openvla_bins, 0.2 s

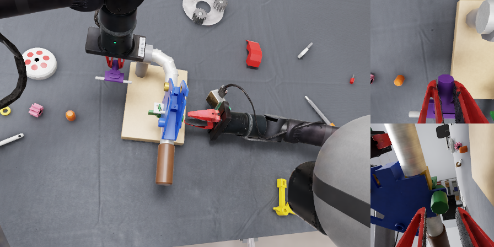R 16 -8 673, -95 -9 -29, -29 52 80, 26. L -150 -128 604, -24 30 92, 97 11 21, 13. Camera 700, 24 -32 -92

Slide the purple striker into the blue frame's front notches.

128 128 128 128 128 128 73 169 113 139 126 128 128 0
